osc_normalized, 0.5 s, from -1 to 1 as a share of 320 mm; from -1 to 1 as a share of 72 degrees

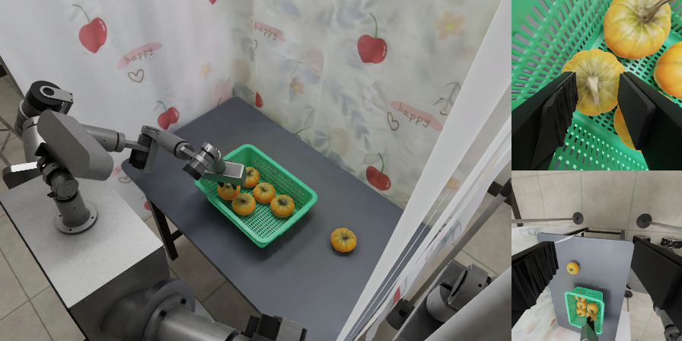R 282 -519 398, 28 0 -96, -96 -4 -28, 72. L 400 150 78, 32 20 -93, 54 -84 1, 37. Camera -75 -477 1065, 45 47 -76, 72 -69 0

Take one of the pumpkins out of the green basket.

[0.000, 0.000, 0.000, 0.000, 0.000, 0.000, -1.00, -0.005, 0.003, 0.057, 0.000, 0.005, -0.001, 1.00]
